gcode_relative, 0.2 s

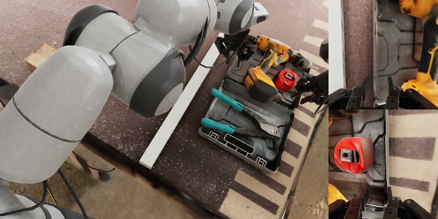R 637 -373 54, 7 25 -96, -21 -94 -26, 36. L 700 -130 58, 0 -26 -97, -18 -95 26, 36. Camera 5 5 847, 48 5 -88, 29 -95 11

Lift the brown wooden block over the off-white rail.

T1 G91 G1 X-1.6 Y-5.6 Z36.1 A0.1 B0.1 C-0.3 S36.1
T2 G91 G1 X4.6 Y16.0 Z34.1 A-0.2 B0.0 C0.0 S35.7
